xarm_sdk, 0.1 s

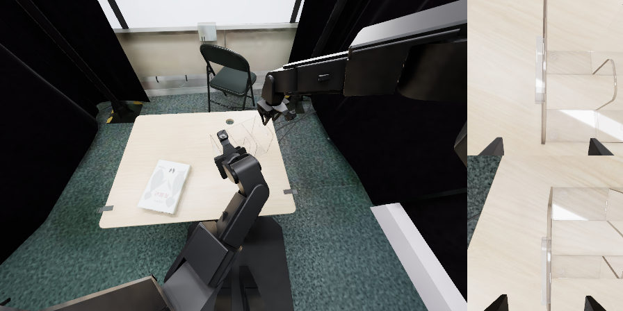R 622 -128 183, -10 -6 -99, -49 87 0, 44. L 453 48 172, 60 32 -73, 49 -87 2, 48. Base. Camera 216 25 621, 48 -1 -88, 0 -100 1
right.set_servo_cartesian([621.9, -128.4, 183.1, -179.8, -6.4, -150.6])
right.set_gripper_position(374)
left.set_servo_cartesian([453.0, 47.9, 171.7, 178.3, -43.2, 30.8])
left.set_gripper_position(408)
base.move(0.0, 0.0, 0.0)

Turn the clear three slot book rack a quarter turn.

right.set_servo_cartesian([621.9, -125.0, 165.6, -180.0, -6.2, -150.3])
right.set_gripper_position(377)
left.set_servo_cartesian([453.8, 63.1, 137.2, 180.6, -42.5, 30.1])
left.set_gripper_position(407)
